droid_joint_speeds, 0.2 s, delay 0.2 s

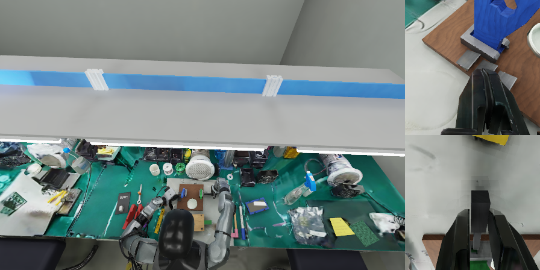R joints -102 -31 140 55 -107 9 -55, 350 -130 30, -2 18 -98, -100 -5 1, 14. L joints -31 51 -29 -1 -36 24 -26, 319 97 25, 52 -64 -56, -78 -62 0, 0. Camera -48 -66 1090, 64 3 -76, 7 -100 2

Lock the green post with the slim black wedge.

[-0.03, -0.03, 0.01, -0.06, 0.00, -0.01, 0.05, 1.00, 0.00, 0.00, 0.00, 0.00, 0.00, 0.00, 0.00, 1.00]
